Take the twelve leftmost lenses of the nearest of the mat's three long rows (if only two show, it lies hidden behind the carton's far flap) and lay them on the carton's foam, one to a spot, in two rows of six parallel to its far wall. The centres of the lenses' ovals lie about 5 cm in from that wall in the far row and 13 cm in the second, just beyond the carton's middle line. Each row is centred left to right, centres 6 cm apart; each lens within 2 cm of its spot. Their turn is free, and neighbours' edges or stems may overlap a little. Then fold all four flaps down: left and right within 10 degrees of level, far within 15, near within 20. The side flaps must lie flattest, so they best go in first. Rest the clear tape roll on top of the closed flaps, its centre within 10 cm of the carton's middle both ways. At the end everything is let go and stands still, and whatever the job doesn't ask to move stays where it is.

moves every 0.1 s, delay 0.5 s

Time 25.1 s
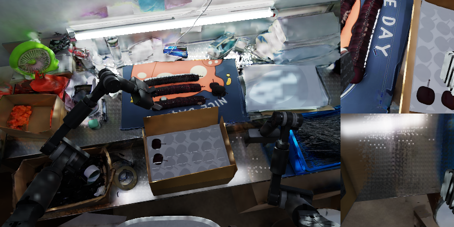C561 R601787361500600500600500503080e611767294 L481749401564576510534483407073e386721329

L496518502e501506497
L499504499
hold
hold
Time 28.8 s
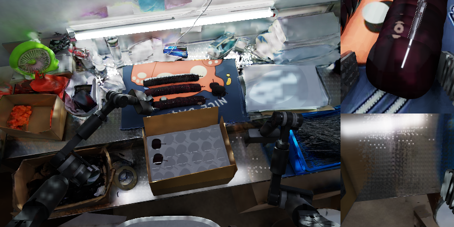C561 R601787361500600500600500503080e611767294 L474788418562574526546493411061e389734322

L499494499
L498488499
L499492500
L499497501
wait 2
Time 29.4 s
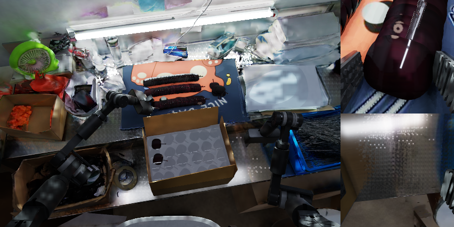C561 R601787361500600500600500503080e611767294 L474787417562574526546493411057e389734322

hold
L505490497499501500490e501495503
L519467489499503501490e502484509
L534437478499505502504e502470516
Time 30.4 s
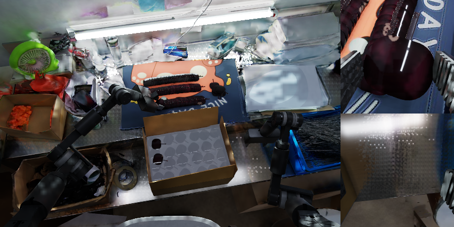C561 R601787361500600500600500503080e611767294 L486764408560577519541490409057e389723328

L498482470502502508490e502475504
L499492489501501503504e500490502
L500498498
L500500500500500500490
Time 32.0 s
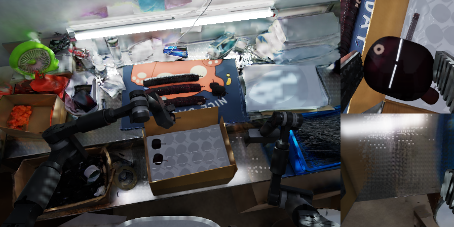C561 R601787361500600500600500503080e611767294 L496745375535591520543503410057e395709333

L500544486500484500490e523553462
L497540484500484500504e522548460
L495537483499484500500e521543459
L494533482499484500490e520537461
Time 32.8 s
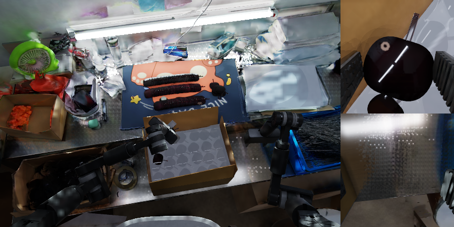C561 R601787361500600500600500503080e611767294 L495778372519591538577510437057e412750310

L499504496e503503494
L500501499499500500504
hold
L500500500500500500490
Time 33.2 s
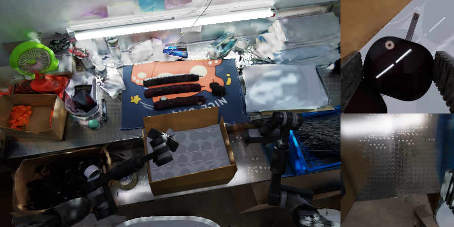C561 R601787361500600500600500503080e611767294 L491787366511591541587511453057e418760298

hold
L500500500500500500504
L500500500500500500516
L500500500500500500515
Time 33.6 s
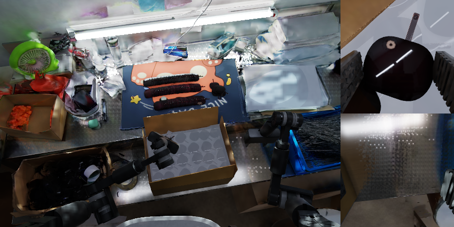C561 R601787361500600500600500503080e611767294 L492788365511591540588510454057e419761296

L500500500500500500506
hold
hold
hold
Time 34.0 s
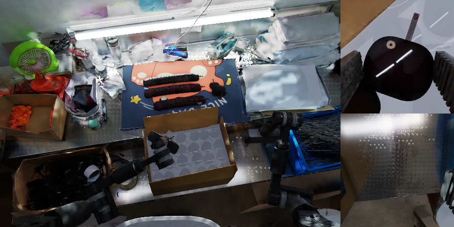C561 R601787361500600500600500503080e611767294 L492788365511591540588510454066e419761296

hold
hold
hold
hold
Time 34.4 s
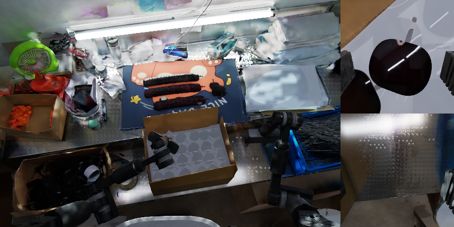C561 R601787361500600500600500503080e611767294 L492788365511591540588510454072e419761297

L503498501500501500500e500498503
L509492505501505499500e498493510
L516483511502511498500e494486520
L522474515502517497500e490477530
L525465517503520496500e487469536
L527456517505522495500e485462540
L527450515505523495500e484455542
L525446512505524495500e484448542
L523442509506523495500e483444540
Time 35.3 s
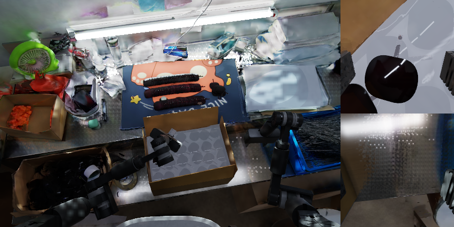C561 R601787361500600500600500503080e611767294 L499782368520590538580508440072e417755303

L520440505506521495500e483441536
L517440502505519495500e484441530
L513442500505517495500e485443524
L509447499505514495500e486449519
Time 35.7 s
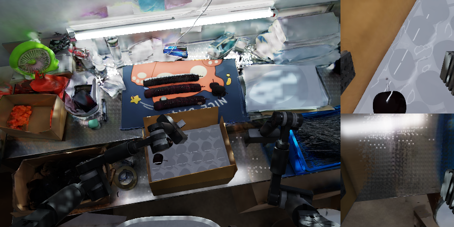C561 R601787361500600500600500503080e611767294 L511763372541586532554505416072e410738319

L506456498504511496500e488457513
L504466498502508497500e492467509
L502479500502504498500e495480505
L500491501e498492502
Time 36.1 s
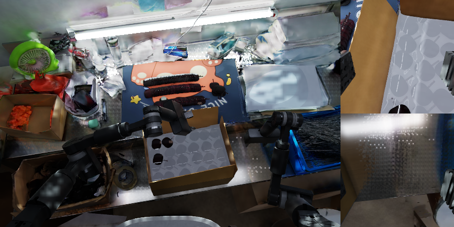C561 R601787361500600500600500503080e611767294 L520737371558579522525508404072e403714331

hold
hold
hold
hold
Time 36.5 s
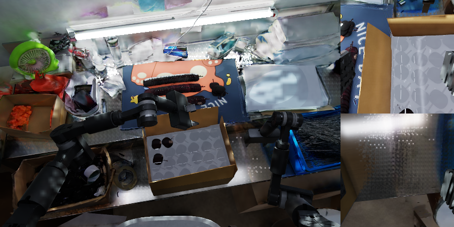C561 R601787361500600500600500503080e611767294 L522726371563576518516510402072e400703335

L497505509499499500500e499503499
L489518533497496498500e495514497
L476537561495492496500e490527494
L458561580493488495500e485537491
L441582584491486496500e482542487
L428598575491485497500e483543484
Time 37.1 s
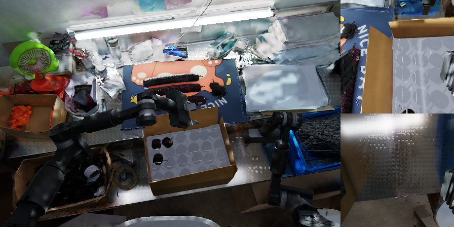C561 R601787361500600500600500503080e611767294 L522726372562576518516511402072e399704335

L425600558492486498500e484540483
L433589537493488500500e487532485
L456558518495492501500e493519490
L482525505497497500500e498508496
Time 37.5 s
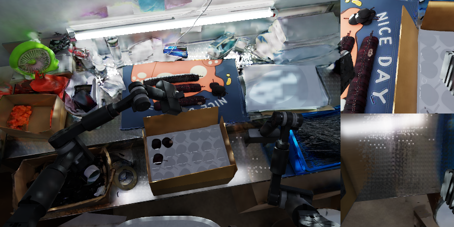C561 R601787361500600500600500503080e611767294 L505748401565573522530502404072e394715331

L497504501
hold
hold
hold
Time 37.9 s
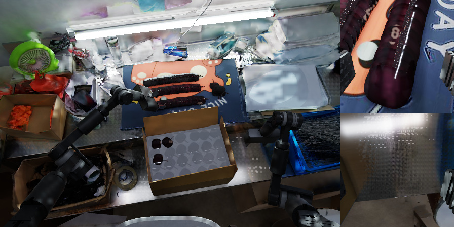C561 R601787361500600500600500503080e611767294 L479782418562575526545494411072e389727326

hold
L500501500500500500494
L500503500500500500494
L500503499
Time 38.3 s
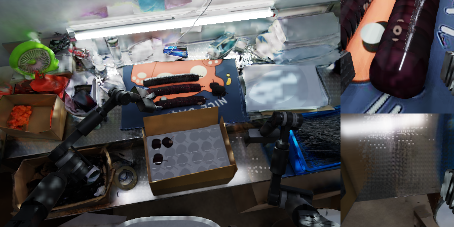C561 R601787361500600500600500503080e611767294 L478783418562574525545493411072e389728326

L500503499
L500503500
L499503500
L499503500
L500503500
L500503500
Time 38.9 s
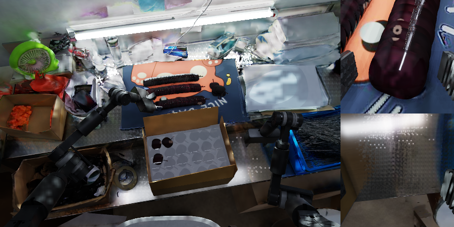C561 R601787361500600500600500503080e611767294 L478784418562574525545492411068e389729325

L500503499
L499503499
L499503500
L499503500
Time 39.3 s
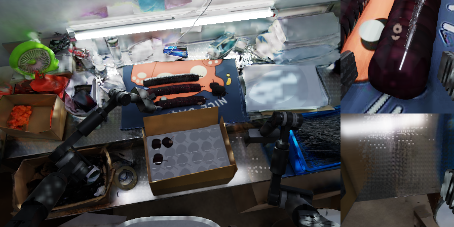C561 R601787361500600500600500503080e611767294 L478785418562574525545493411068e389729325

hold
hold
hold
hold
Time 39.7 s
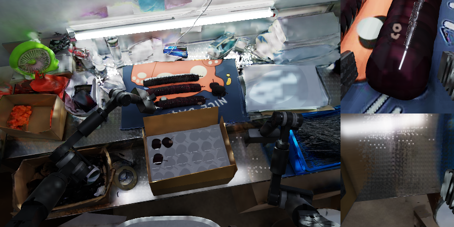C561 R601787361500600500600500503080e611767294 L478786418562574525545493411068e389729325

L500502500
L500504500
L500504500
L500503500
L500503500
L500503500
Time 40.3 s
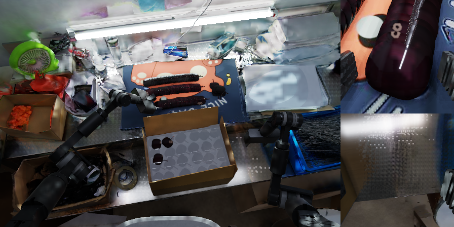C561 R601787361500600500600500503080e611767294 L478786418562574525545493411068e389730325

hold
L500501499500500500495
L500501500500500500495
L500501500500500500485
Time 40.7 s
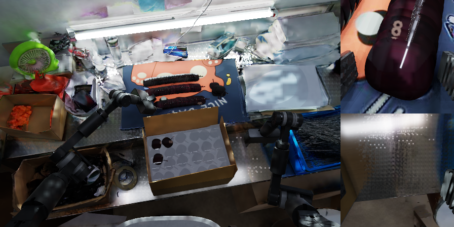C561 R601787361500600500600500503080e611767294 L478788418562574525545493411067e390730325

L500500500500500501486
L500500500500500500493
L500500500500500500493
L500500500500500500493
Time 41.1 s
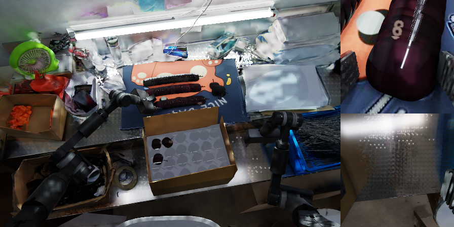C561 R601787361500600500600500503080e611767294 L478788418562574526545493411064e390730325

L500494499
L498488499
L498492500
L499497501
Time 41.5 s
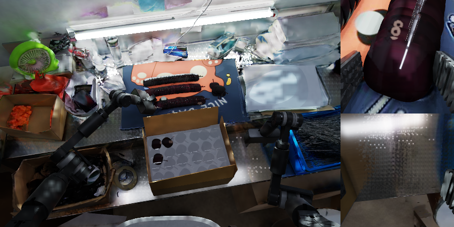C561 R601787361500600500600500503080e611767294 L478788418562574526545493411057e389730325

hold
hold
hold
L501493499e498497501
L506475496502502501490e493492504
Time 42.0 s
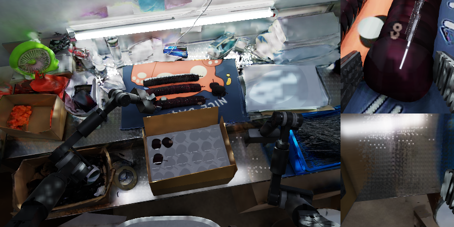C561 R601787361500600500600500503080e611767294 L478785418562574525545493411057e388729325

L511454489505504503490e487484507
L515439479506505504504e481477509
L514435467506506504500e477472510
L512439457506506505490e476470509
L508450451505505506490e477470508
L504461450504505505504e479472506
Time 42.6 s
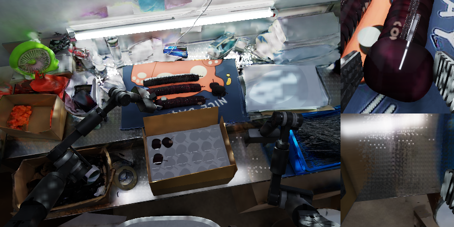C561 R601787361500600500600500503080e611767294 L480775415562574526543495410057e385726326

L500473458503504504500e483478504
L498485474502502503490e490486502
L499494490e496494501
L499499499500501501504
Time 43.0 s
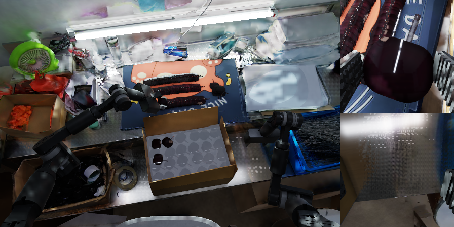C561 R601787361500600500600500503080e611767294 L487751398558577526537504407057e377716329

hold
L500499500500500500490
hold
L500500500500500500504
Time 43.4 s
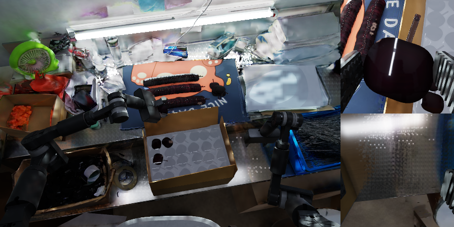C561 R601787361500600500600500503080e611767294 L487744386556579526533508406057e372709331

L502506497e502506499
L506520487499501502490e510522495
L512538474498503505490e520542490
L518550462497504506504e530559481
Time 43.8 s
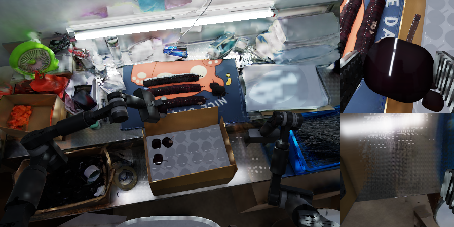C561 R601787361500600500600500503080e611767294 L487744386555579526533508406057e372709331

L520556454496503505500e536571471
L519557448495501505490e540576460
L516554446494499505490e542575450
L512547446494497503504e542568444
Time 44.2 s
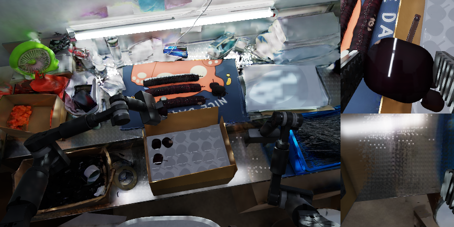C561 R601787361500600500600500503080e611767294 L488752382552582525531509405057e377719327

L507540449493495503500e538558442
L502533456493494503490e534545446
L501523466494494502490e527532456
L500514477495496501504e516518472
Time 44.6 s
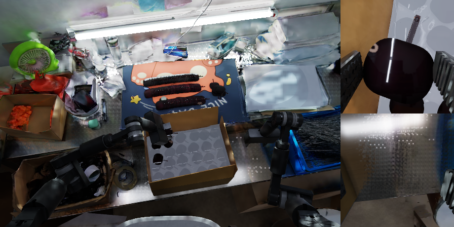C561 R601787361500600500600500503080e611767294 L494774364543588520529508405057e391744315

L501505490e507507488
L501500498500500499490
hold
L500500499500500500504
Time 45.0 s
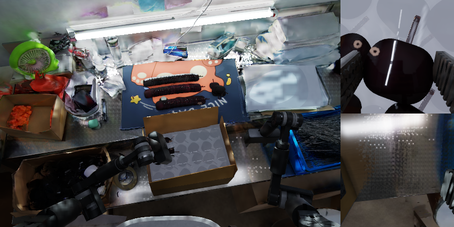C561 R601787361500600500600500503080e611767294 L495788348537591517537502407057e405763297

hold
L500500500500500500490
L500500500500500500515
L500500500500500500516
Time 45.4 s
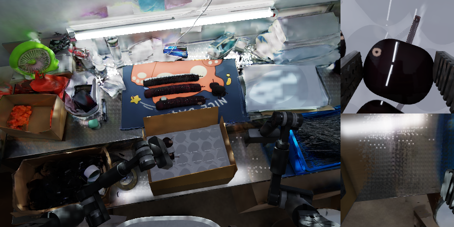C561 R601787361500600500600500503080e611767294 L495789345538591515538500407057e408767291

L500500500500500500507
hold
hold
hold
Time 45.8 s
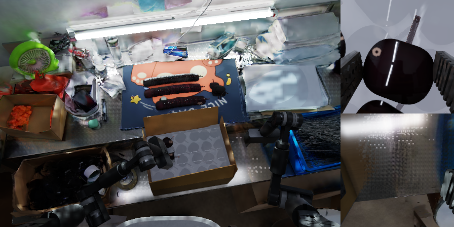C561 R601787361500600500600500503080e611767294 L495789345538591515538500408065e408767291

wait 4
L501498503e498497505
L503493509501503499500e493489517
L504485519502505499500e485478532
L503477529503506499500e479466545
L500469538504505498500e473453553
L495463543503504498500e468442556
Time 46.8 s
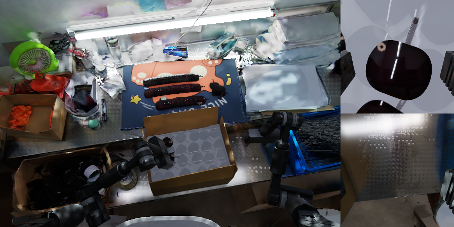C561 R601787361500600500600500503080e611767294 L496788345538591515538500407072e407765294

L489457547503502499500e467432554
L485450549503499498500e467426548
L482446548502497497500e468425539
L480445545501496497500e471428530
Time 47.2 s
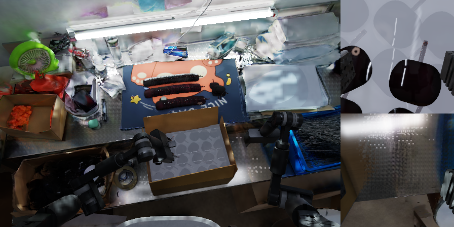C561 R601787361500600500600500503080e611767294 L498780354543589514530500405072e399752308

L482448539502495497500e475436521
L485457531502495497500e481449513
L490473519501497499500e488469507
L494488509e496487503
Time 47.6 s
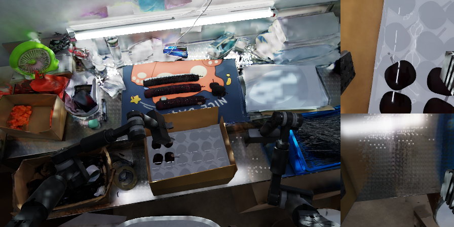C561 R601787361500600500600500503080e611767294 L494761371547587514529499404072e386727326

L499497502
hold
hold
hold
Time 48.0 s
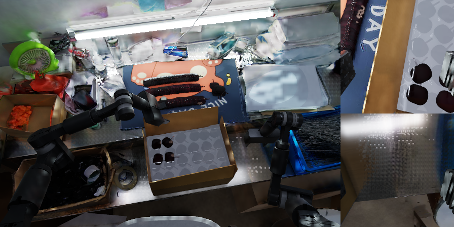C561 R601787361500600500600500503080e611767294 L488745383550585518535499406072e378707332

L501502506500500499500e500503499
L503508520500499496500e505510498
L505518536500498493500e510519496
L503531547500497492500e515526495
L500543552499496492500e519530493
L494554551498494493500e522532491
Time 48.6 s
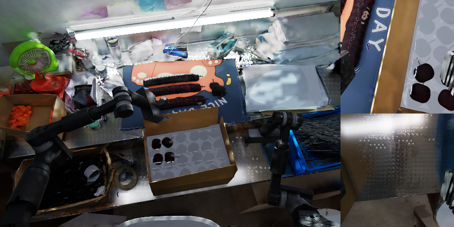C561 R601787361500600500600500503080e611767294 L488745384550585518535500406072e378706333

L490561543498494494500e521532489
L487562531498494495500e517528489
L488555519498495497500e513522490
L492536508499497499500e509514494
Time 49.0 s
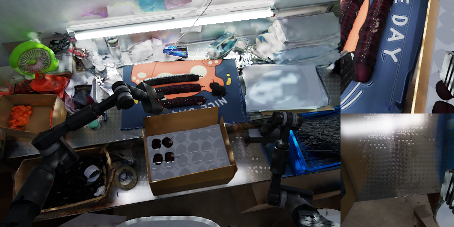C561 R601787361500600500600500503080e611767294 L488755404558579521537498407072e383714331

L498515502e504506497
L500503500
hold
hold
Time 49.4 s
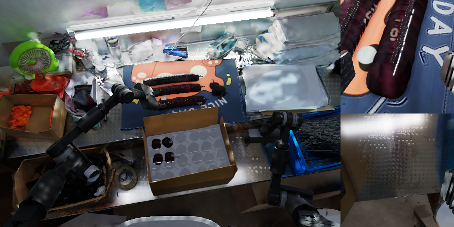C561 R601787361500600500600500503080e611767294 L482779418562575525544494411072e390724328

hold
L500501500500500500494
L500503500500500500494
L499503500
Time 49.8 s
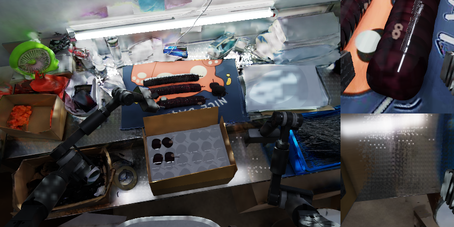C561 R601787361500600500600500503080e611767294 L481783419561575526546493411072e391727327

L500503500
L500503500
L499503500
L499502500
L499502500
L499503500
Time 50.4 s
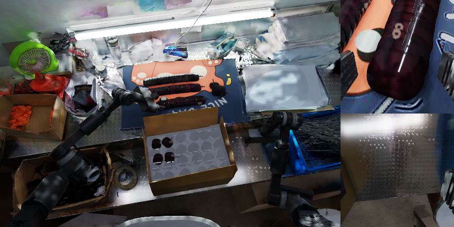C561 R601787361500600500600500503080e611767294 L481784419561575526545493411068e391727326

L499503500
L499503500
L500503500
L500503500
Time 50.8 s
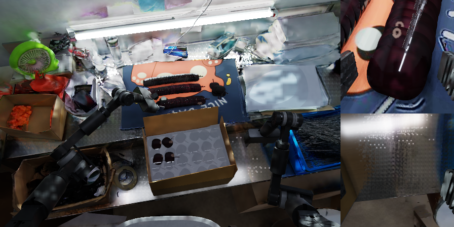C561 R601787361500600500600500503080e611767294 L481784419561575526545493411067e391727326

hold
hold
hold
hold
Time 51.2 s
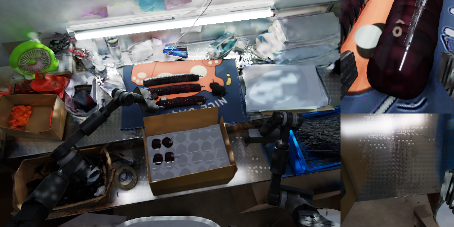C561 R601787361500600500600500503080e611767294 L480786419561575526545493411067e391728326

L500502500
L500504500
L500504499
L500503499
L500503500
L500503500
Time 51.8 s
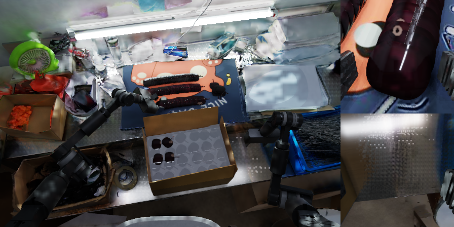C561 R601787361500600500600500503080e611767294 L480786419561575526545493411067e392728326

hold
L500501500500500500495
L500501500500500500495
L499501500500500500485
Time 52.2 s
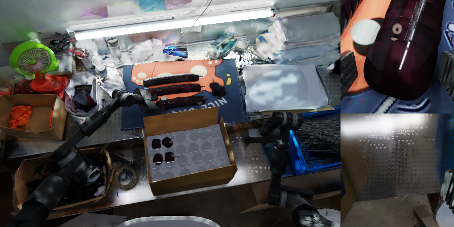C561 R601787361500600500600500503080e611767294 L480788419561575526545493411067e392728326

L500500500500500500486
L500501500500500500493
L500500500500500500493
L500500500500500500493
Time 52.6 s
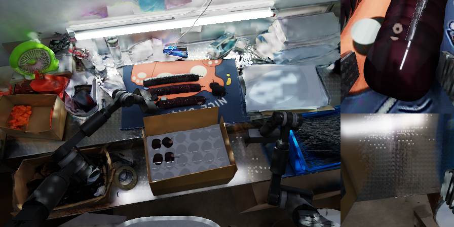C561 R601787361500600500600500503080e611767294 L480788419561574526546493411064e392729326

L499494500
L498488499
L498491500
L499497501
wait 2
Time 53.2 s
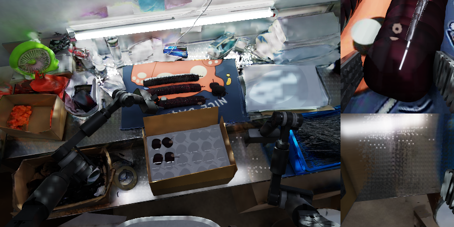C561 R601787361500600500600500503080e611767294 L481787419562574526545493411057e392729326

hold
L503494498499501500490e501497501
L512479493e501492504
L522459486498502500504e501484507
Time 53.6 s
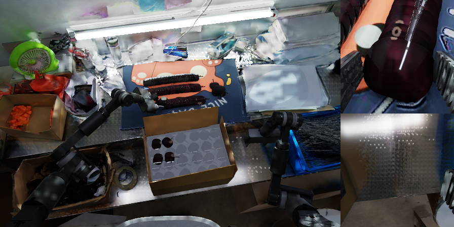C561 R601787361500600500600500503080e611767294 L480785419562574526546493411057e391727326

L529444477498503501500e502477511
L533434468498503502490e502471512
L533431458498504504490e503466513
L528433451498504506504e504463513
L522439447499503508500e504462511
L515448446500501509490e504464509
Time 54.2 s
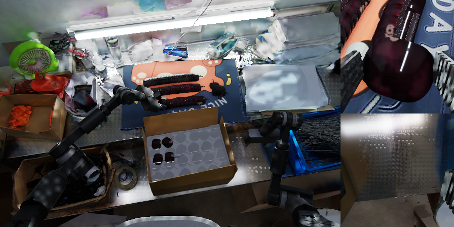C561 R601787361500600500600500503080e611767294 L488771413562576522544489411057e391722329

L508458449501500509490e503467507
L503468456501500508504e502472505
L500478467502500506500e501478504
L499487481502500503490e500487502
